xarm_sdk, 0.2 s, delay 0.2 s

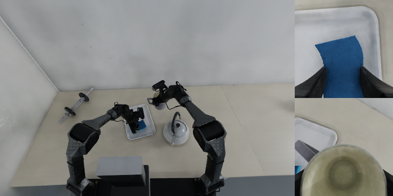R 466 -102 182, 43 29 -86, 57 -82 0, 88. L 351 51 57, 5 -30 -95, -99 -15 -1, 49. Camera -83 -31 887, 62 1 -78, -2 -100 -3
right.set_servo_cartesian([465.7, -102.1, 182.0, 179.8, -31.2, 34.5])
right.set_gripper_position(749)
left.set_servo_cartesian([350.6, 50.5, 56.7, -179.5, -17.6, -81.3])
left.set_gripper_position(419)

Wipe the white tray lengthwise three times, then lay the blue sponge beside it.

right.set_servo_cartesian([465.5, -102.0, 181.7, 179.8, -31.1, 34.5])
right.set_gripper_position(392)
left.set_servo_cartesian([328.4, 45.4, 24.4, -179.2, -17.7, -81.5])
left.set_gripper_position(408)
